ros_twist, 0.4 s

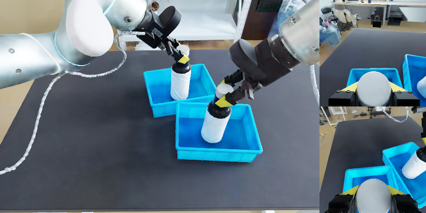R 562 -119 187, 10 57 -82, 98 -17 0, 38. L 743 -35 183, 12 -70 -71, -99 -17 0, 39. Camera 176 31 589, 66 1 -75, -1 -100 -2

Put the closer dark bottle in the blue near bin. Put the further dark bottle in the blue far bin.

right_twist: {linear: {x: 0.001, y: 0.001, z: -0.007}, angular: {x: 0.01, y: -0.01, z: 0.00}}
right_gripper: {position: 0.058}
left_twist: {linear: {x: 0.001, y: 0.000, z: -0.003}, angular: {x: 0.00, y: 0.00, z: 0.01}}
left_gripper: {position: 0.059}
